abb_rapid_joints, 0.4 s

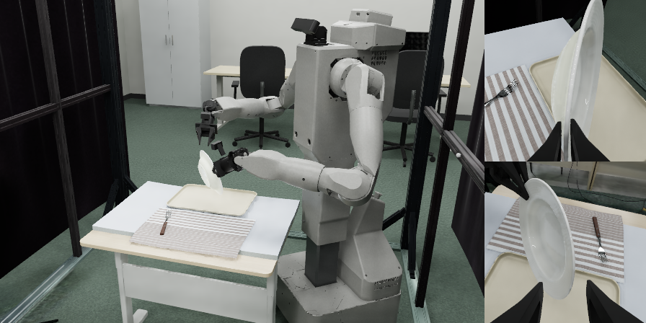R joints 3 -53 4 113 -23 -27 55, 508 -242 287, 35 76 -55, 92 -39 6, 37. L joints 25 39 -48 -108 40 35 21, 519 -36 230, 29 -82 -50, -91 -40 12, 8. Camera 1003 1642 906, -32 -88 -34, -94 34 0
T_ROB_R: MoveAbsJ [2.7,-52.5,4.0,112.9,-22.9,-27.4,54.6], vmax, fine, tool0;
T_ROB_R: g_MoveTo 37.0;
T_ROB_L: MoveAbsJ [24.8,39.0,-48.3,-108.4,39.5,35.4,21.1], vmax, fine, tool0;
T_ROB_L: g_MoveTo 7.9;

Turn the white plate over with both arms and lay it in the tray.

T_ROB_R: MoveAbsJ [-3.4,-54.2,9.2,109.3,-21.6,-23.9,60.8], vmax, fine, tool0;
T_ROB_R: g_MoveTo 37.2;
T_ROB_L: MoveAbsJ [31.0,40.5,-53.1,-108.2,33.3,32.2,25.9], vmax, fine, tool0;
T_ROB_L: g_MoveTo 0.0;
